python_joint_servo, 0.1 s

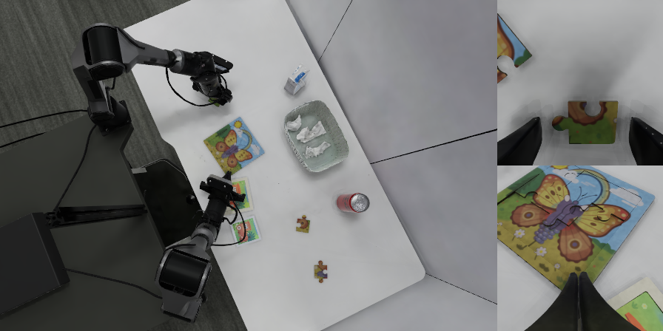R joints 48 114 -28 1 -43 -3, 253 -21 16, 53 60 -60, 75 -66 0, 0. L joints -7 109 -58 0 42 -47, 318 244 22, 2 -1 -100, 59 -81 2, 69. Camera 275 -124 1032, 5 10 -99, 91 -40 1
right.servo_j([0.837, 1.997, -0.496, 0.009, -0.756, -0.047])
right.gripper.move(0.000)
left.servo_j([-0.130, 1.902, -1.009, 0.002, 0.731, -0.813])
left.gripper.move(0.069)

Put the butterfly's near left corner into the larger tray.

left.servo_j([-0.132, 1.931, -1.005, 0.002, 0.713, -0.815])
left.gripper.move(0.070)
